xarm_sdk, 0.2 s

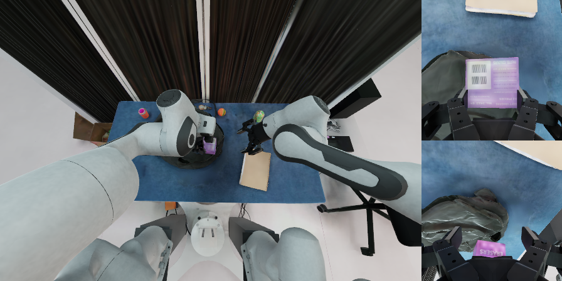R 440 -131 199, -5 54 -84, -99 -16 -4, 79. L 428 29 189, -2 -27 -96, -99 12 -1, 58. Camera 187 1 848, 36 0 -93, 4 -100 1
right.set_servo_cartesian([439.7, -131.1, 199.4, -177.2, 32.4, -79.4])
right.set_gripper_position(793)
left.set_servo_cartesian([428.2, 28.9, 188.8, -179.6, -15.7, -96.8])
left.set_gripper_position(579)

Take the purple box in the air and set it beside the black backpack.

right.set_servo_cartesian([443.6, -119.0, 211.2, -178.6, 37.9, -88.5])
right.set_gripper_position(795)
left.set_servo_cartesian([449.7, -4.0, 179.6, -180.1, -15.3, -95.9])
left.set_gripper_position(180)
